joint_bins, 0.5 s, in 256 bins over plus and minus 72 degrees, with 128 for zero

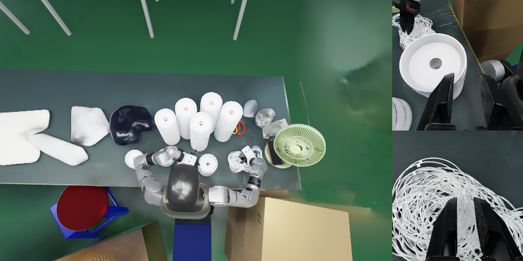R joints -3 -52 -15 16 7 23 64, 238 -319 30, 48 35 -80, 58 -82 -2, 16. L joints -58 39 -32 -43 -42 67 -56, 138 -50 183, -31 -74 -59, -93 37 1, 25. Camera -19 -33 1155, 35 -1 -94, 2 -100 1

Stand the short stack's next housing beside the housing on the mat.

128 128 128 128 128 128 128 0 128 113 115 130 132 132 142 80
